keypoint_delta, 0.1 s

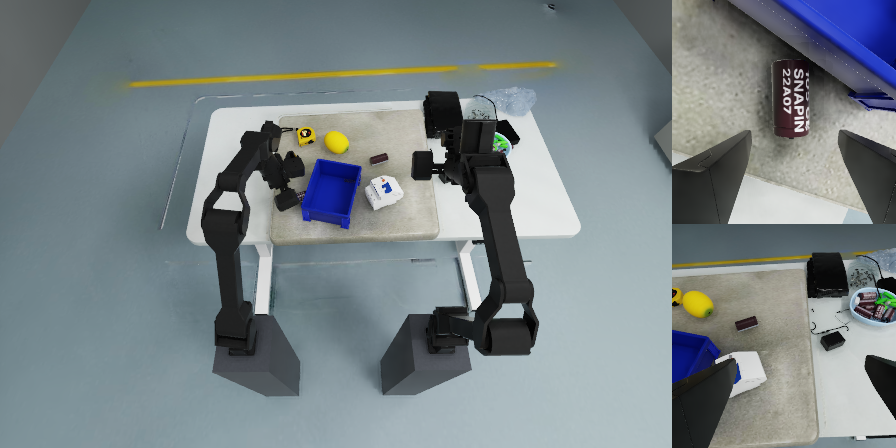R 254 642 548, -1 64 77, 100 1 1, 86. L -151 869 613, 24 97 6, 36 -3 -93, 59. Camera 920, -1 86 50, 100 1 0

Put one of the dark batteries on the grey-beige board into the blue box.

R500500500 L503515502502499494499500502
